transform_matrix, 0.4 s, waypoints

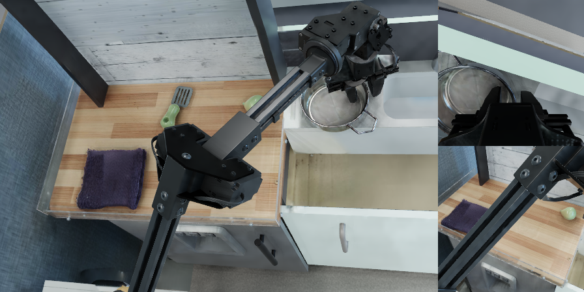R 380 -268 42, 0 0 -100, 30 -95 0, 24. Camera -2 -274 686, 40 29 -87, 11 -96 -27
matrix: 0.953 0.302 -0.002 0.380 0.302 -0.953 0.004 -0.268 -0.001 -0.004 -1.000 0.042; gripper: 0.024

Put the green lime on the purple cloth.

matrix: 0.915 0.403 -0.001 0.365 0.403 -0.915 0.004 -0.253 0.000 -0.004 -1.000 0.090; gripper: 0.056
